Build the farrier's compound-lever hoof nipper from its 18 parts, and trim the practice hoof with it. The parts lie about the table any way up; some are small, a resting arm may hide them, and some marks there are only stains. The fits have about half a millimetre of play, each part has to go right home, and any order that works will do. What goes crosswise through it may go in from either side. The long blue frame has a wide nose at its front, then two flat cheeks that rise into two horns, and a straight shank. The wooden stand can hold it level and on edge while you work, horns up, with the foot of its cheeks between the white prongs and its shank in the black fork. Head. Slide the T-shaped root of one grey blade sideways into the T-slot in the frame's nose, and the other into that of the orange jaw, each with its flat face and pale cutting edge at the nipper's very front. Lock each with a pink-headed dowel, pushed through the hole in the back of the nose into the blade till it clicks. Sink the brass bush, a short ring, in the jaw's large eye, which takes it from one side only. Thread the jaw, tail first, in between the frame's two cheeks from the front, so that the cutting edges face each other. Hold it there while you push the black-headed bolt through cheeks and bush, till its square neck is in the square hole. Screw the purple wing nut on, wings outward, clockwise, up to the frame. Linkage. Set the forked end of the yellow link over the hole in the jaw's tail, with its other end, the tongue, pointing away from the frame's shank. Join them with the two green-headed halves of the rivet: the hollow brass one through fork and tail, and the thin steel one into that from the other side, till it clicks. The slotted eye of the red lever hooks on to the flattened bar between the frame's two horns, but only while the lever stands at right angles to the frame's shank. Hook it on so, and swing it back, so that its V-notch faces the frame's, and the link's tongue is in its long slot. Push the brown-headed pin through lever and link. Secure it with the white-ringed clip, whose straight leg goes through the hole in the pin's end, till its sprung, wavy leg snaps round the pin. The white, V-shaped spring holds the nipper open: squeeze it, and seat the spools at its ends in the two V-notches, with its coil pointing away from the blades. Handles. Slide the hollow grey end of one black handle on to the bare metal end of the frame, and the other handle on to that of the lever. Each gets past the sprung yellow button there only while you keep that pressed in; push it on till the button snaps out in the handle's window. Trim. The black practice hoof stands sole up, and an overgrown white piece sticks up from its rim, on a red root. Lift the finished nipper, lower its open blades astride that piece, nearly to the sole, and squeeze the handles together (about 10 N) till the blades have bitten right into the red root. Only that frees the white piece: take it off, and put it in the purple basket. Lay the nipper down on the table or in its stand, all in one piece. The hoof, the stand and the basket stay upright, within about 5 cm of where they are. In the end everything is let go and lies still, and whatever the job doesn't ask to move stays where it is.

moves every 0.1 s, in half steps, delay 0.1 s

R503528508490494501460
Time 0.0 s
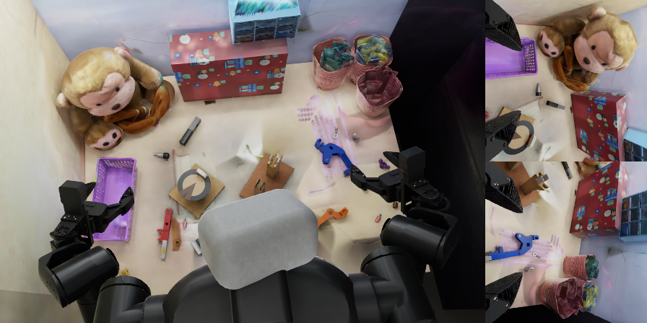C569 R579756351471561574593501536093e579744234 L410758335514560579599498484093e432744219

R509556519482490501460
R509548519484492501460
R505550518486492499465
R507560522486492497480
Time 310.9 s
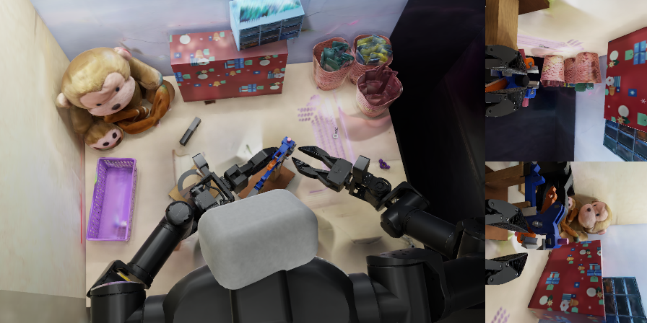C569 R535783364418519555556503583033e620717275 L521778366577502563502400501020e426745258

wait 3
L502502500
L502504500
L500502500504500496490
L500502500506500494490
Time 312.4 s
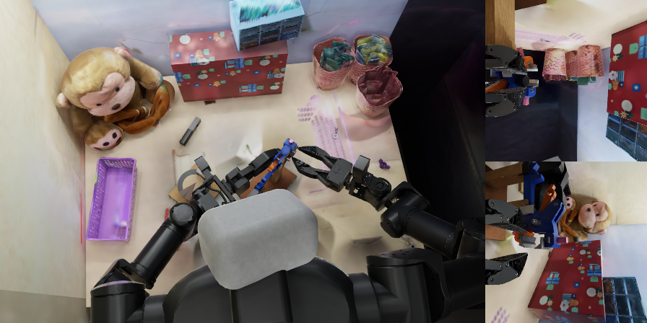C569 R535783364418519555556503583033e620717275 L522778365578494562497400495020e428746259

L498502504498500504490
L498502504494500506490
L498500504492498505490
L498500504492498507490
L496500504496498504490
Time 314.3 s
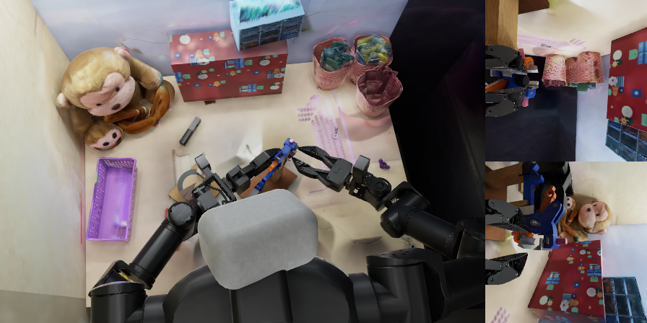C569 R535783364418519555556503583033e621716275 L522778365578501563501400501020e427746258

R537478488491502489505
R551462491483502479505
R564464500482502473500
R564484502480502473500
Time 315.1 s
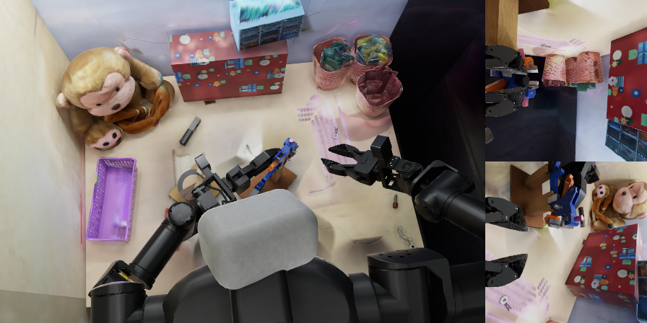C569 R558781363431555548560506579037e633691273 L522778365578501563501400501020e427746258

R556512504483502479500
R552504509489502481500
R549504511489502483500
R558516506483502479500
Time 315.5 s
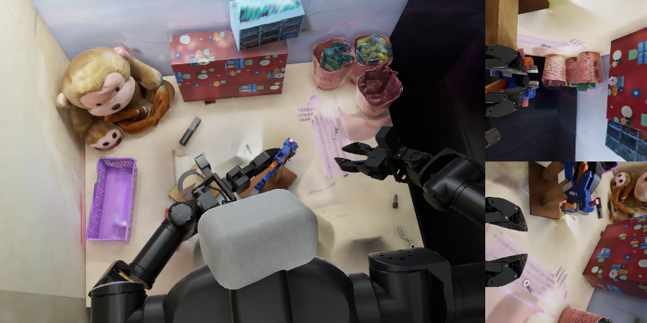C569 R569784363440568542562506578037e634686273 L522778365578501563501400501020e427746258

R553510511487502481500
R553508515489502481500
R559518510483502479500
R549512511487502481500
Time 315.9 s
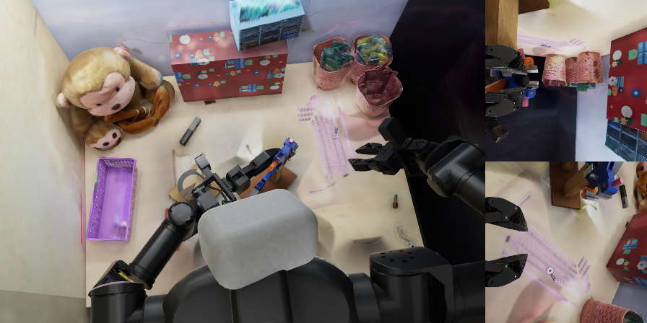C569 R581788363452581534564506576037e633686275 L522778365578501563501400501020e427746258

R547510515489502481500
R557520510483502477500
R545514511487502483500
R543512515487502483500e484532523
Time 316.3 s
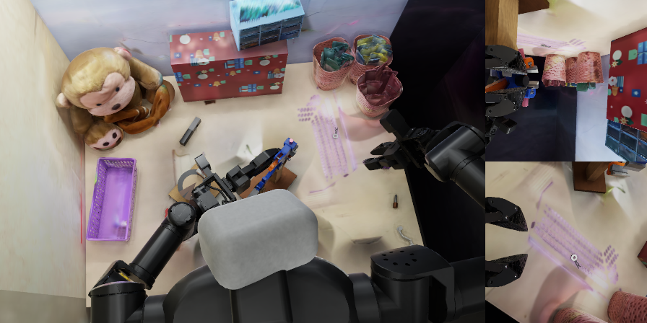C569 R593792364466591524566505575037e631689279 L522778365578501563501400501020e427746258

R554520509483502477500e478538531
R535516510489504483500
R528514508489502487500
R532516504487502485500
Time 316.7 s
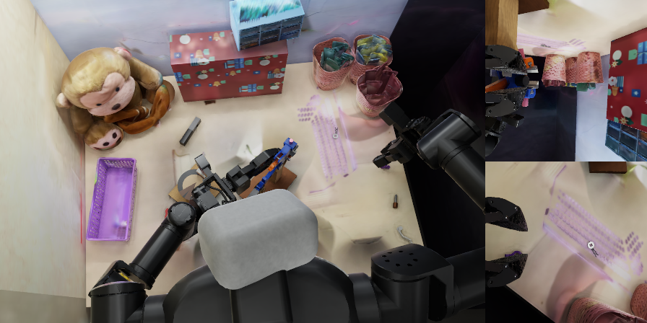C569 R602796365479597515568503573037e628695284 L522778365578501563501400501020e427746258

R528514506489502485500
R520510505491500487500
R512508503495500492500
R508508503494500494500
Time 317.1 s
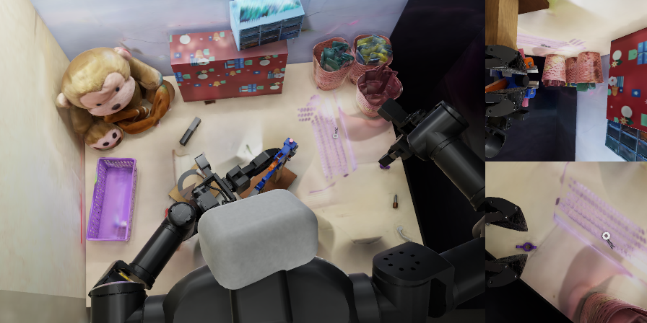C569 R607798366488599508569502572037e624698290 L522778365578501563501400501020e427746258

R512508501493500492500
R510508503493500490500
R508506503495500492500
R508506503495500492500
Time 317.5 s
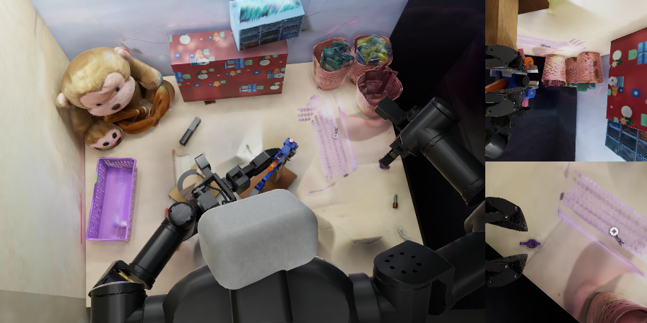C569 R610800366494600503570502571037e621699293 L522778365578501563501400501020e427746258

R510506501495502492500
R506506500494500494500
R504504500
hold
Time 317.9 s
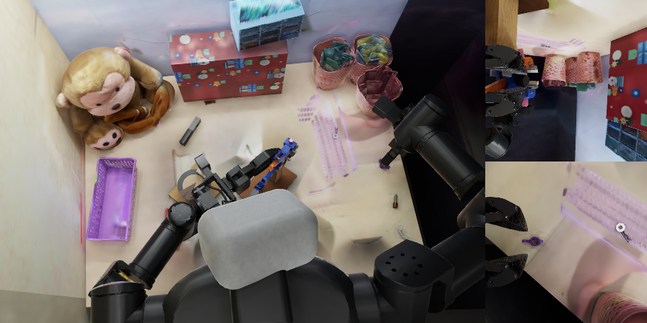C569 R611801366499600499570501571037e619700296 L522778365578501563501400501020e427746258

hold
hold
R498522496502502498500
R498538494
R495538488
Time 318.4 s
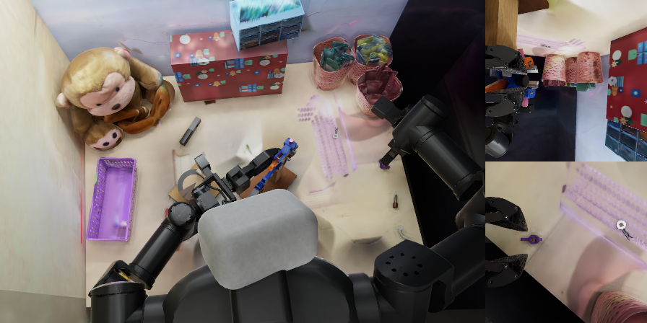C569 R611803366500600500571500571037e618701297 L522778365578501563501400501020e427746258

R498530496
R498526500
R500522500
R500518500
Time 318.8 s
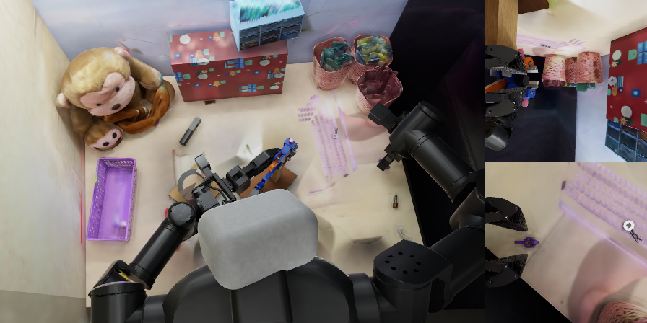C569 R611809365500600500571500570037e617704297 L522778365578501563501400501020e427746258

R502514502
R500514500
R500508500
R500508500
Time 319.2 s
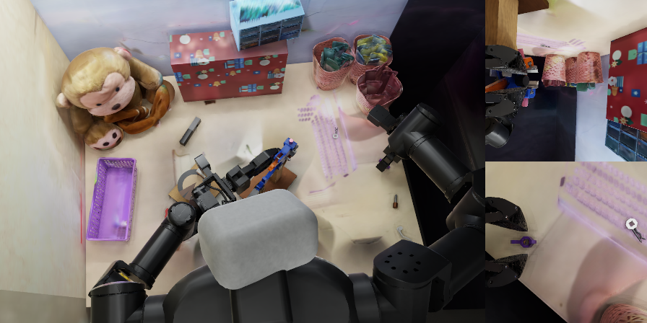C569 R611812365500600500571500570037e616705297 L522778365578501563501400501020e427746258

R502510500
R500512500
R500510500
R500506500502500500462
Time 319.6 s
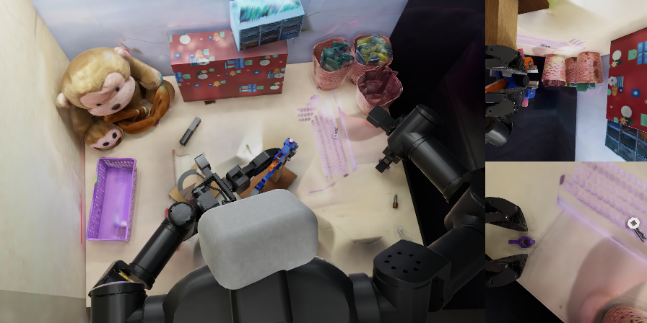C569 R611813365500600500571500570037e615706297 L522778365578501563501400501020e427746258

R502502498502500498462
R500500498500500500472
R500498502500500500481
R500500502500500500481
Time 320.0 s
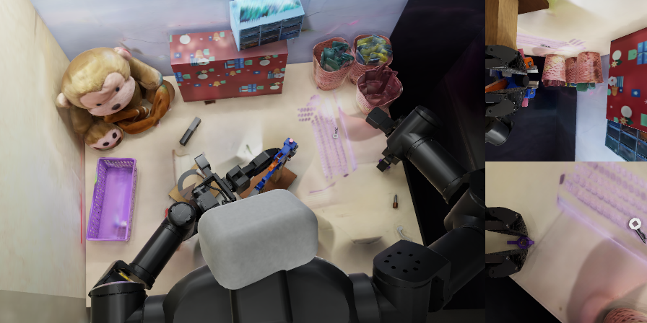C569 R611814365500600500571500570019e615706297 L522778365578501563501400501020e427746258

R500500500502500500481
hold
hold
hold
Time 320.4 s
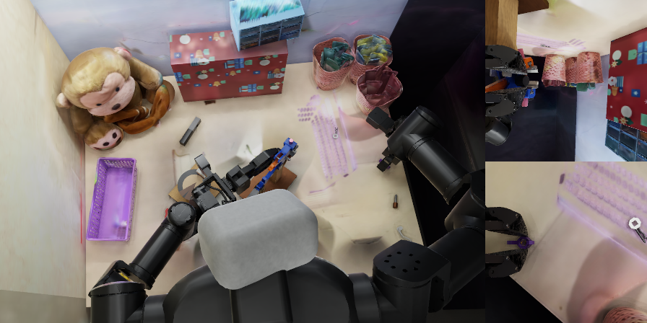C569 R611814365500600501571499570020e616706297 L522778365578501563501400501020e427746258

hold
R500480502
R500460502
R494440502508494499490
R484430499516486497490
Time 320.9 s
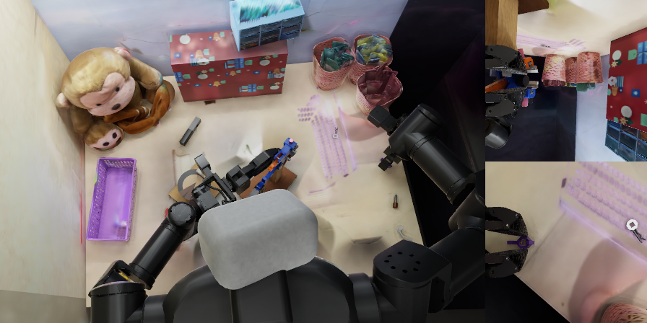C569 R611809365501600502571498571020e618704295 L522778365578501563501400501020e427746258

R476450494522478495490
R471474490526476494490
R467490484526476494490
R467492484524476494490
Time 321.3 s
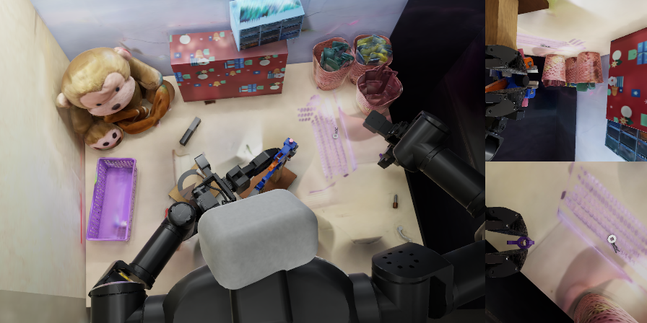C569 R606800365503598520560482578020e626697286 L522778365578501563501400501020e427746258

R467494482524474494490
R465494482526474496490
R467496478524476496490
R467498478524476494490
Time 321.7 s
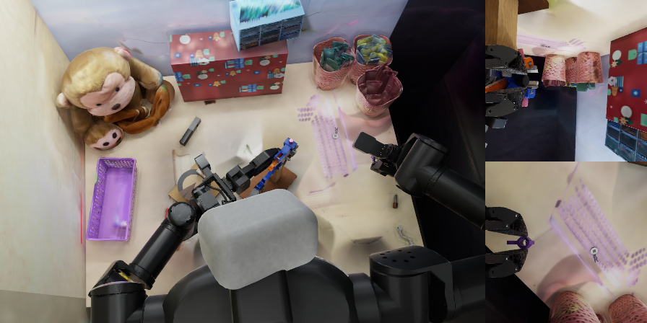C569 R600797364502592540544463582020e631693278 L522778365578501563501400501020e427746258

R465500478525476492490
R463502476524476494490
R462500475524476494490
R465500476524476494490
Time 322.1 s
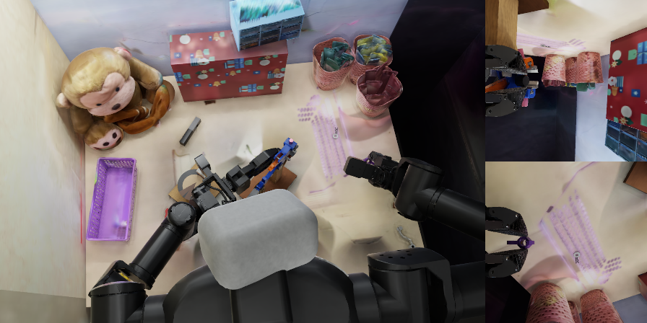C569 R592795362498582558528445579020e633689273 L522778365578501563501400501020e427746258

R462500475524474494490
R465502476524476494490
R462502475522476493490
R461500477524476494490
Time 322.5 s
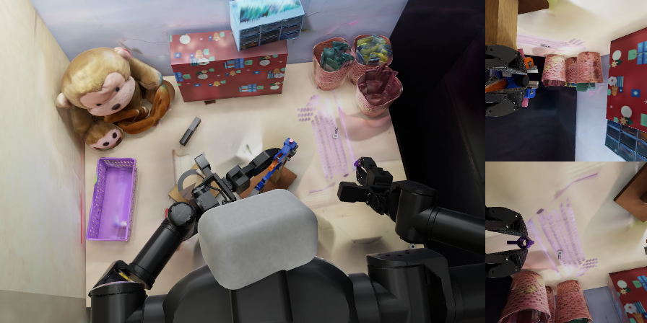C569 R585794359490569572511429569020e634689270 L522778365578501563501400501020e427746258

R459498479524476494490
R462502475524476494490
R463498480524476494490
R463500478524478494490
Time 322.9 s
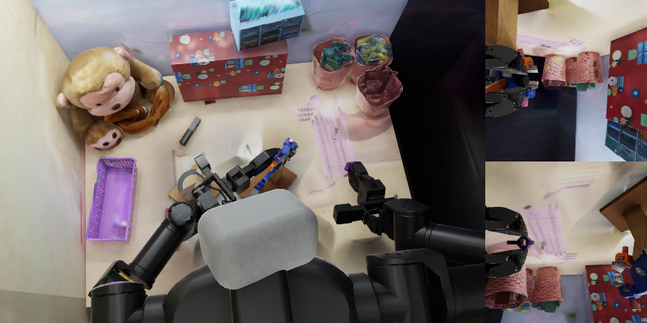C569 R577791357479554582496416554020e634692269 L522778365578501563501400501020e427746258

R463498482524478496490
R461500479524476494490
R465496484526476494490e493530486
R463496484524476494490e491532485
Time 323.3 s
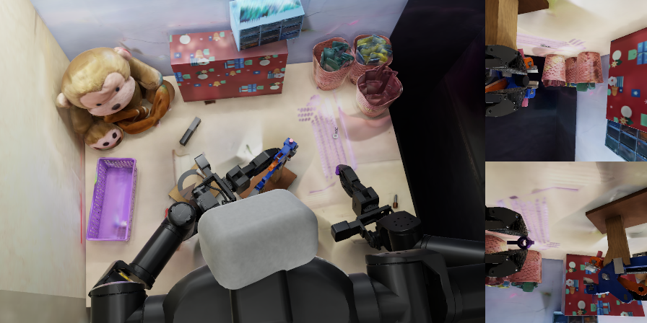C569 R568789354466538586484408535020e632696268 L522778365578501563501400501020e427746258

R467496486524478494490
R465492488526478494490
R463492488526478494490
R463492488526476494490
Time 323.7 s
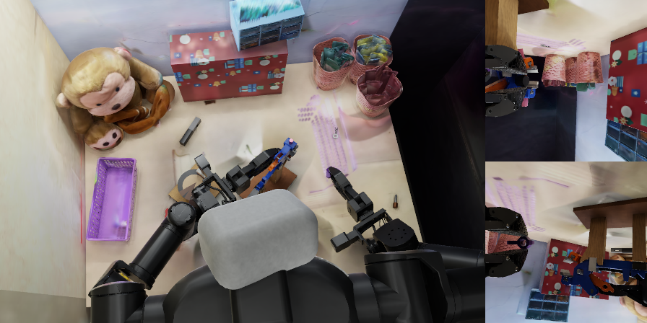C569 R560787352453523585476404513019e631702266 L522778365578501563501400501020e427746258

R463490490526476494490
R464490494526476494490
R460488493526476494490
R462486498528478494490
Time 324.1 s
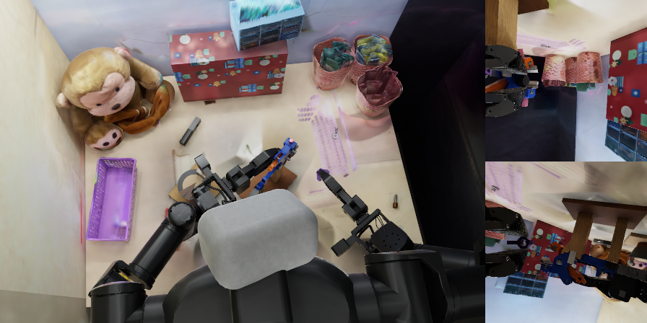C569 R552784350439509578471405489019e628707266 L522778365578501563501400501020e427746258

R458484499528478494490
R456486501528476494490
R459488511520482495490
R465492520510492497490
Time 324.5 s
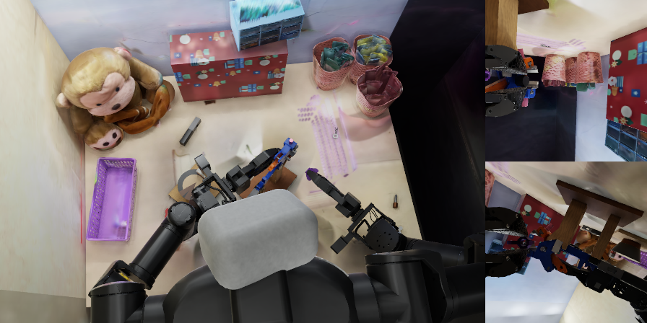C569 R543781350427498568471411466019e625713269 L522778365578501563501400501020e427746258

R469492518506494498490
R473494512506494498490
R481496511506496498490
R483498509
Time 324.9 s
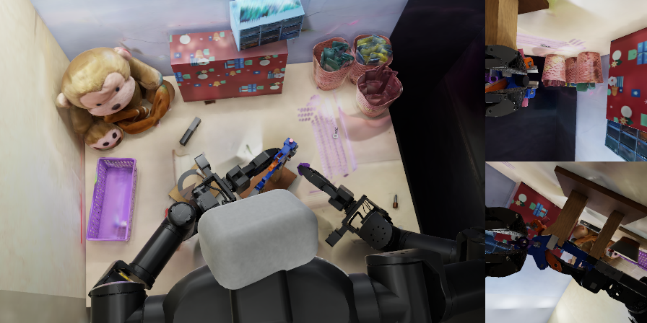C569 R538779353424495564472413460019e623715271 L522778365578501563501400501020e427746258

R488498507
R490500505
R490500505
R488500505
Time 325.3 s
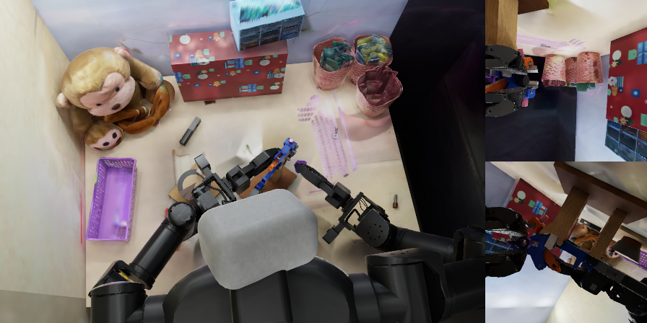C569 R535779354423495564472413459019e622716272 L522778365578501563501400501020e427746258

R490500505
R492500505
R496502504
hold
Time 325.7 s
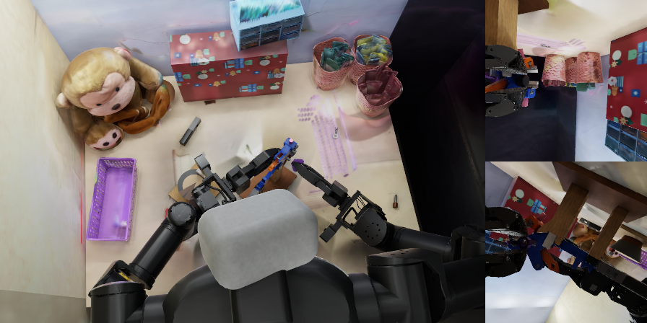C569 R534779355423495564472413459019e621717273 L522778365578501563501400501020e427746258

hold
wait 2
R494500500
R492498501500498498490
R490498501
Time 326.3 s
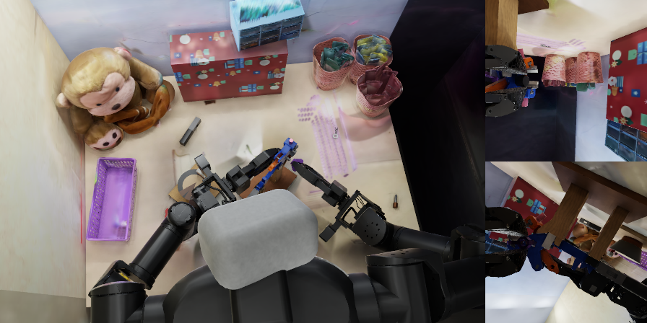C569 R533779356423495564471414459019e621717273 L522778365578501563501400501020e427746258

R494498502
hold
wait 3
R498498500498502498490
R496498502498504498490
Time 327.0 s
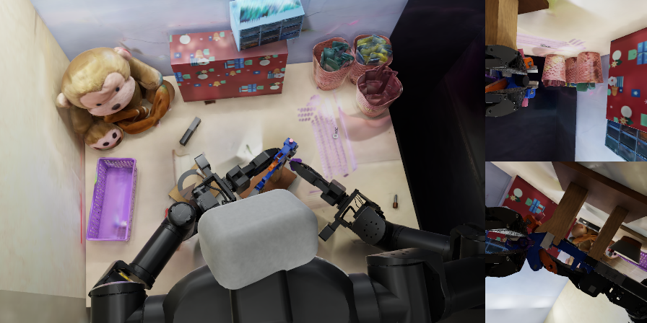C569 R532779356423496564471414459020e621717273 L522778365578501563501400501020e427746258

R496496502
R496502502
R494502504
R494500504
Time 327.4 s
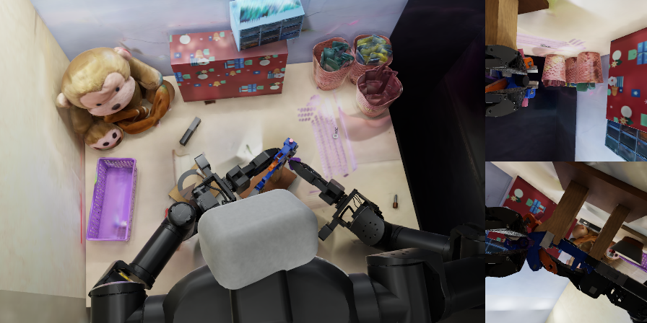C569 R531778356424496565470414459020e621717273 L522778365578501563501400501020e427746258

R496500504
R494500506
R494498506
R494498506
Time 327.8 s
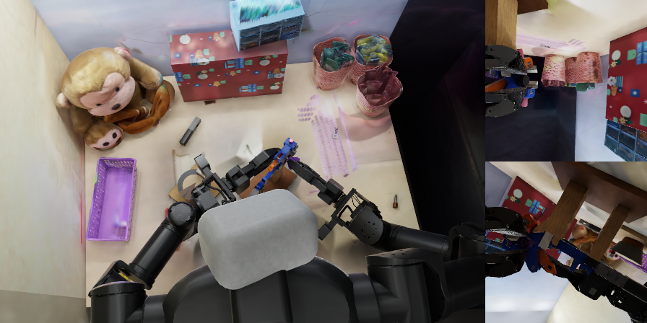C569 R530779357424496565470414460020e620718274 L522778365578501563501400501020e427746258

R494500506
R494500506
R496498504
hold
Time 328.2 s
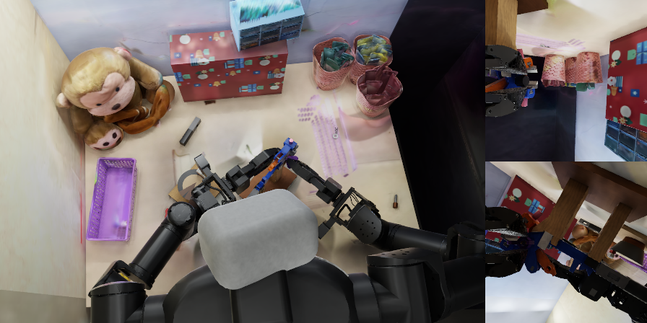C569 R529779358424496565470414460020e620718274 L522778365578501563501400501020e427746258

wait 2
R500500502485500509490
R500500500473500520490
R500498498470500524490
R500496500470500524490
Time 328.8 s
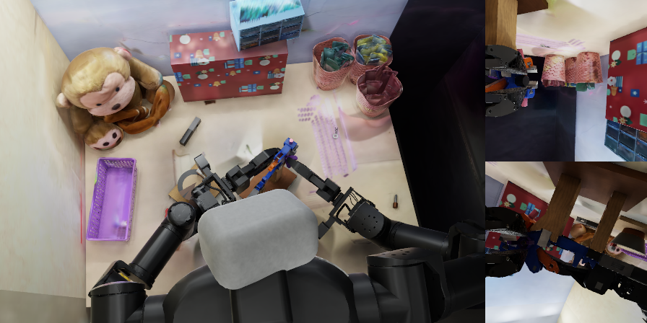C569 R529779358424497565478407471020e620717274 L522779365578502563501400501020e427746258

R500498500468500524490
R500498500470498524490
R502498500470498524490
R502498500470500524490
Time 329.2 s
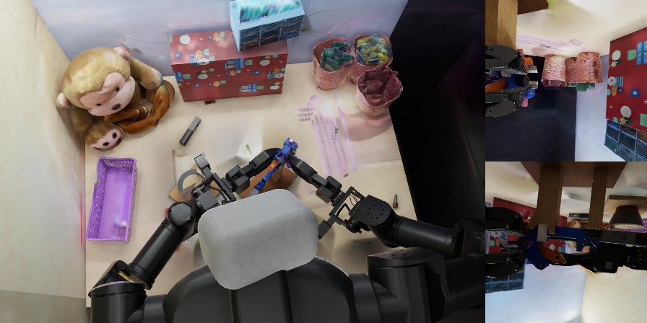C569 R529779358424499565496400493020e621716275 L522779365578502563501400501020e427746258

R502498500470500524490
R500498500470500524490
R500498500470498524490
R500500502470498524490
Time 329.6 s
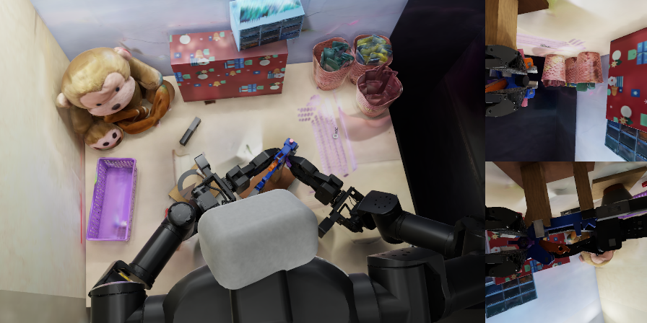C569 R529779358424500565514402516020e621715276 L522778365578501563501400501020e427746258

R498500504470500524490
R498498504470500524490
R498498504470500524490
R500500504470500524490
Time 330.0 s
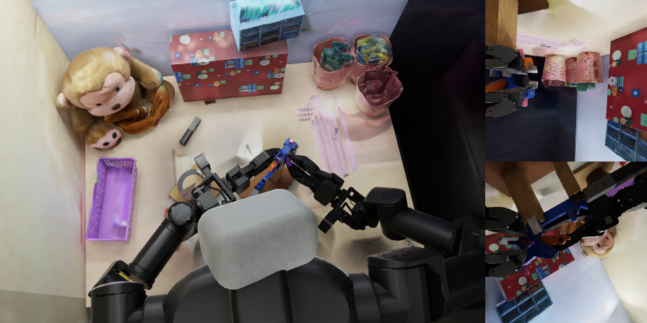C569 R529779358424501565531412537020e620716277 L522778365578501563501400501020e427746258

R500500502470500524490
R500498502470500524490
R500498502468500524490
R500500502468498524490e489518491
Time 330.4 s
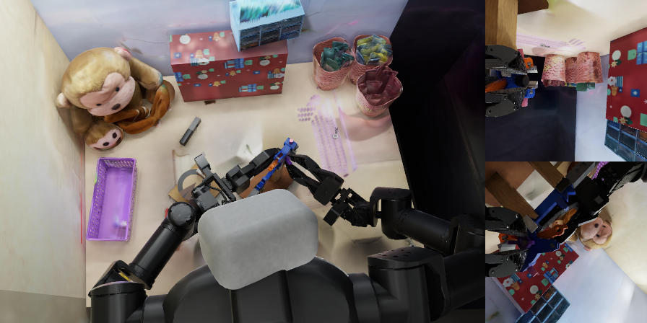C569 R529779358424502565545430555020e618718278 L522778365578501563501400501020e427746258

R500500502470498524490e489520491
R502498504470502526490
R500500502470502524490
R500500502470500524490
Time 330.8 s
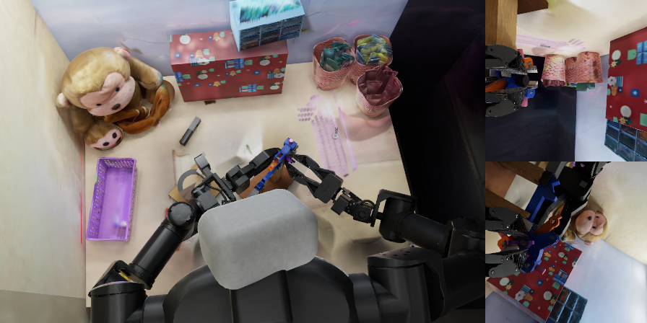C569 R529779359423503563555453569020e616721277 L522778365578501563501400501020e427746258

R500500500470500526490
R500500502470500524490
R500500502468500524490
R500498502468500524490
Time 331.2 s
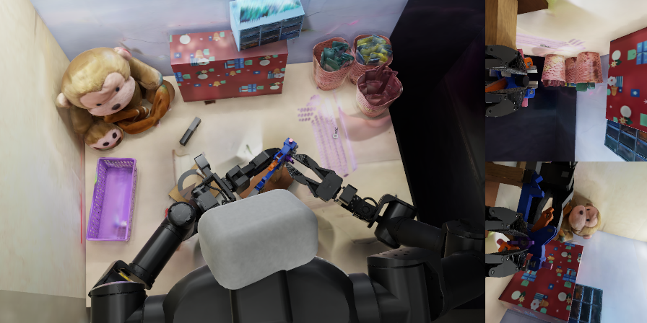C569 R529779359422503563561480577020e615722277 L522778365578501563501400501020e427746258

R502498500470500524490
R502498500470500524490
R502500500468500526490
R502500500468500526490
